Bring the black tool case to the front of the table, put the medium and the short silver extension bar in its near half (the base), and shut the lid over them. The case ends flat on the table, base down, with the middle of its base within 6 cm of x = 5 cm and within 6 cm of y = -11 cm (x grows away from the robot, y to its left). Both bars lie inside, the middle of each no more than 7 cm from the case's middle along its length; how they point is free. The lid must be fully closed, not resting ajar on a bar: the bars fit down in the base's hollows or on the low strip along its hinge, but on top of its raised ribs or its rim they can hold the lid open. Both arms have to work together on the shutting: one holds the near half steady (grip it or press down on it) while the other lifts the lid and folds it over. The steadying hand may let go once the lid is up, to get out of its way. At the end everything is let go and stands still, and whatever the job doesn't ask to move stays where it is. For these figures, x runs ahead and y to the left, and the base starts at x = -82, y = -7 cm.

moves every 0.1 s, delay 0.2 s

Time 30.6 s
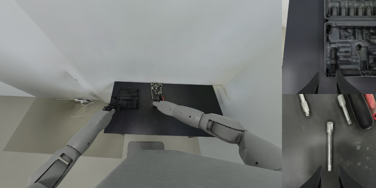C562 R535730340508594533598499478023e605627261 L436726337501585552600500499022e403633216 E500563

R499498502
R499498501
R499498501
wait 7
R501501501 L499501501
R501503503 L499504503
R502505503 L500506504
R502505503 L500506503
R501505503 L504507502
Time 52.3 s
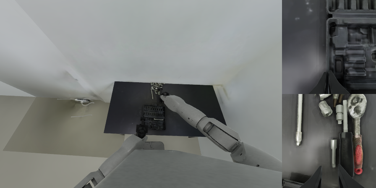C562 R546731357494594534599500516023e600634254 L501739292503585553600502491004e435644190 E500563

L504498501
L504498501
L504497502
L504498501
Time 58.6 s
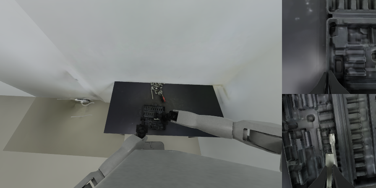C562 R541728299467594508521499598009e636613251 L501739292503585553600502491004e435644190 E500563

R498497490500494500492e502502491 L504498501
R499497493500495500492e502503490 L504498501
R499499493500497500492 L504498501
R500501487499496500495 L504498501
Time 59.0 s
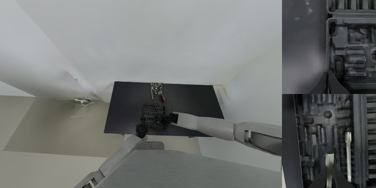C562 R540728295466594505514500599007e636613250 L501739292503585553600502491004e435644190 E500563

R499499490500496500495 L504498501
R499498494500496500495 L504497502
R499497498e501502494 L504498501
R499497501e500502494 L504498501
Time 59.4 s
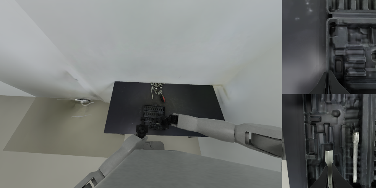C562 R540728290467594502508500600006e637613248 L501739292503585553600502491004e435644190 E500563

R499498502 L504498501
R500500496 L504498502
L504498502
L504498501
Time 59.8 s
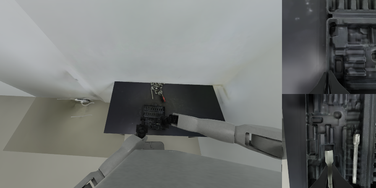C562 R540728291466594502507500600006e637614247 L501739292503585553600502491004e435644190 E500563

L504498501
L504498501
R500512500 L504498501
R500524499 L504498501
R500529498 L504498501
R496525495 L504498501
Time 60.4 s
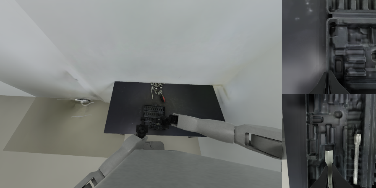C562 R541732292466594502508500600006e635615247 L501739292503585553600502491004e435644190 E500563

R496518497e489512493 L504498501
R497512500e491510492 L504498501
R498507498500501501514 L504498501
R499504495499500500510 L504498501
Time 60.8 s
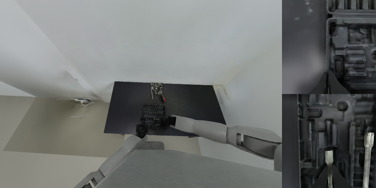C562 R540739292466594503508500600006e632619246 L501739292503585553600502491004e435644190 E500563

R499501498500500500508 L504498501
L504498501
L504497502
L504497502
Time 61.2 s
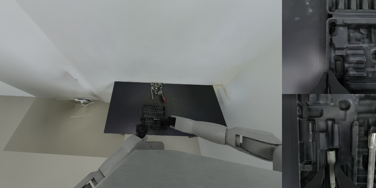C562 R540740290466594502508500600015e632620245 L501739292503585553600502491004e435644190 E500563

R499487502 L504498501
R499474503 L504498501
R499471507500505501540 L504498501
R501475514500510500540 L504498501
R500485518501515500540 L504498501
R498493515500517500522 L504498502
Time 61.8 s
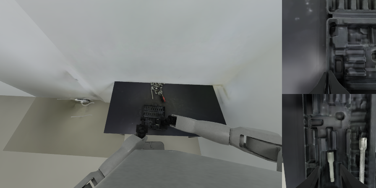C562 R538732292465594504512501599039e633618244 L501739292503585553600502491004e435644190 E500563

R496498511499518501510 L504497502
R494499511499518501500 L504498501
R493498514500518501500 L504498501
R493498516500518501500 L504498501
